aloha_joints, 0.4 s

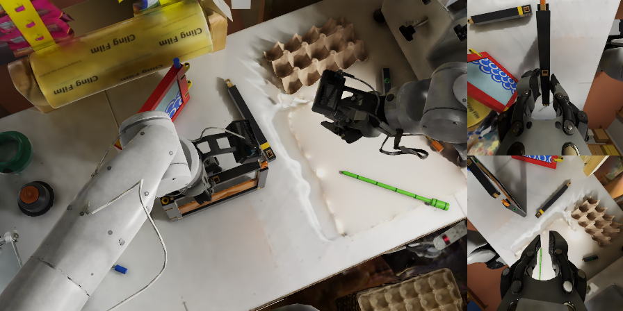R joints 81 -23 -68 -105 19 -27 47, 451 -289 195, 41 49 -77, 76 -64 0, 15. L joints 133 84 -146 -75 -32 -40 -55, 432 -46 179, 0 -27 -96, -100 5 -1, 17. Camera 200 2 1063, 28 -12 -95, -39 -92 0
[2.329, 1.458, -2.556, -1.311, -0.559, -0.691, -0.967, 0.14, 1.413, -0.404, -1.189, -1.824, 0.335, -0.473, 0.828, 0.13]

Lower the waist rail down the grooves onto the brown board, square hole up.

[2.342, 1.456, -2.551, -1.324, -0.538, -0.680, -0.946, 0.03, 1.413, -0.404, -1.189, -1.824, 0.335, -0.473, 0.828, 0.13]
